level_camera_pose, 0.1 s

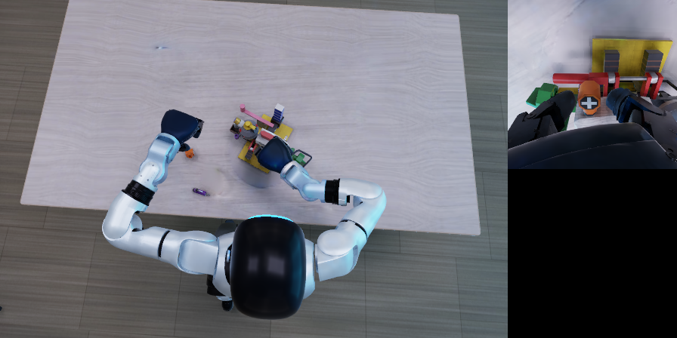R 63 898 246, 13 97 22, -88 1 47, 32, tips -18 69 128, -17 109 126, -51 51 54. L -175 808 271, -1 100 -2, 54 2 84, 27, tips 2 65 127, 3 99 132, 43 43 56. Camera 996, 0 97 23, 100 0 0
R516725312513597522412501547032t500500500i500500500m500500500 L456702318499600498554502584027t500500500i500500500m500500500

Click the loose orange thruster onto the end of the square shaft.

R517719310512597522412500547039 L454709318495600505566499575037t500499500
